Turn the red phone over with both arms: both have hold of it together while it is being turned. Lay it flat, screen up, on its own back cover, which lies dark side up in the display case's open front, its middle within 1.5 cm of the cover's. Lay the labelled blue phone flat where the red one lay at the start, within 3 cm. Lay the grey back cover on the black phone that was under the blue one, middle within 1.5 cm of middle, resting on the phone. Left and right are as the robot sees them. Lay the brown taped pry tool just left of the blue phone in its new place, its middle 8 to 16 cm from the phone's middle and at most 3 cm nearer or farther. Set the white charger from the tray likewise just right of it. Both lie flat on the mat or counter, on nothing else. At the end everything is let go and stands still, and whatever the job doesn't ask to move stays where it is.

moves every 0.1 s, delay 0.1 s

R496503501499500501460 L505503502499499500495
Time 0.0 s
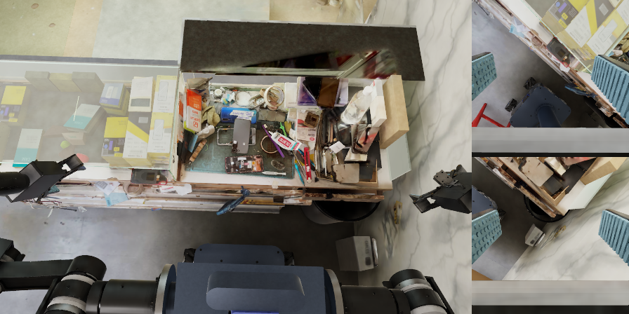C572 R635725302502595530578480559086 L389725310502595530576479561085

R491504502498499503460 L509506506498498500500
R482510504495499506466 L520513511496497500500
R475515505493499508486 L529519515495495499500
R465522507490499511505 L540526519493494499500
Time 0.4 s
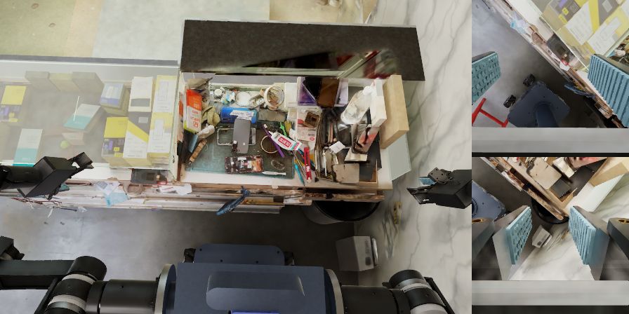C572 R630729304495597525579488560037 L395729312501597526573482566080

R458527509488499514505 L548531522492492499500
R455529510487499515500 L552534523492492499500
R454530510486499515500 L553535523492492499500
R453530509486500515500 L553536523493492499500
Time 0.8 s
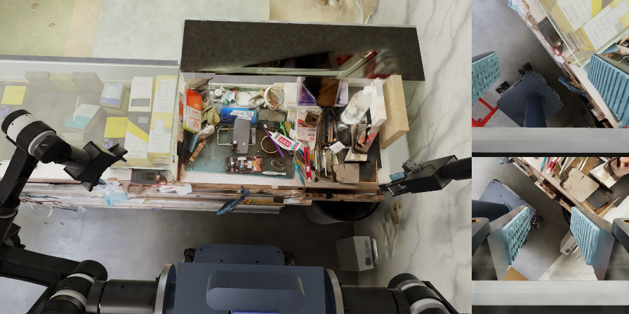C572 R614740309475596509579515560041 L415742320499599515564489576080

R453530509486501515500 L554536523494492499500
R453530509487501515500 L554537522495491499500
R452530508487501515500 L554537521496490499500
R452529508487501515500 L554537520496490498500
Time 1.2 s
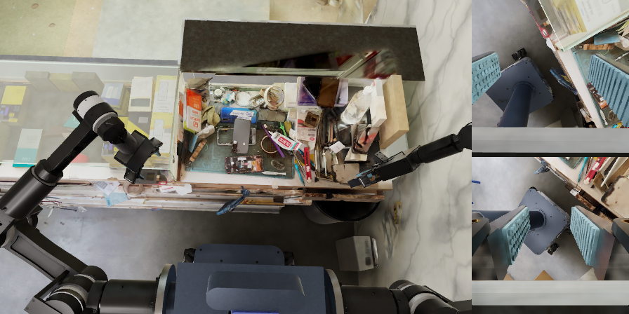C572 R595753314454588493573543553041 L437757328500600506552495585080

R452529508488502515500 L554538520496490498500
R451529508488503515500 L554538520497489498500
R451529508488503514500 L554538520498489498500
R451529507488503514500 L553539519498489498500
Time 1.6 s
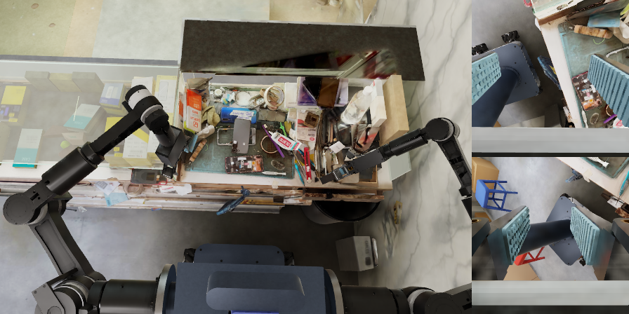C572 R576766319435574482563566541041 L460773335502600501536499593080

R450529506488504515500 L553540519498489498500
R450529507489505515500 L551541518499488499500
R450529507489505514500 L550542518500487499500
R451528506489505514500 L548544517500487498500
